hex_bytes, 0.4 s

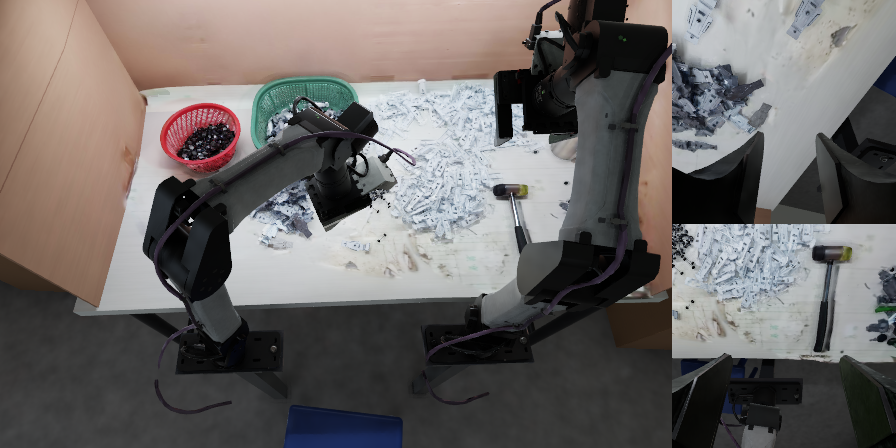R 305 545 454, 0 89 46, 100 -1 3, 87. L -34 715 399, 14 99 5, 36 0 -93, 43. Camera 858, -2 88 47, 100 2 0

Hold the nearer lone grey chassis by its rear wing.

8008008008008008000009508C195679C767A27836
